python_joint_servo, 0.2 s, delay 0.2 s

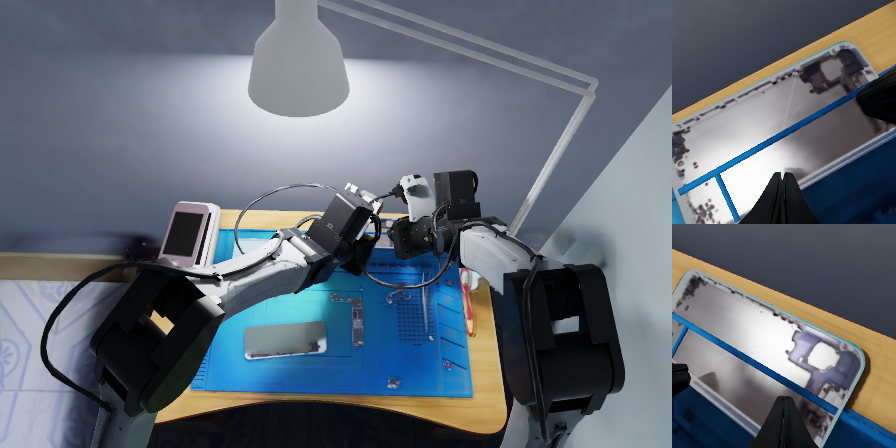R joints 8 114 67 -12 -26 -7, 443 -130 31, 41 50 -76, 46 -83 -30, 0. L joints -40 123 82 -11 -6 -9, 427 -60 32, 54 -31 -78, -48 -88 1, 2. Camera -3 -34 864, 49 1 -87, 3 -100 0
right.servo_j([0.146, 1.986, 1.177, -0.202, -0.450, -0.124])
right.gripper.move(0.000)
left.servo_j([-0.692, 2.154, 1.440, -0.190, -0.111, -0.154])
left.gripper.move(0.002)

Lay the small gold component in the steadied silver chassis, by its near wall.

right.servo_j([0.145, 1.997, 1.174, -0.197, -0.451, -0.123])
left.servo_j([-0.688, 2.154, 1.450, -0.203, -0.110, -0.150])
left.gripper.move(0.000)
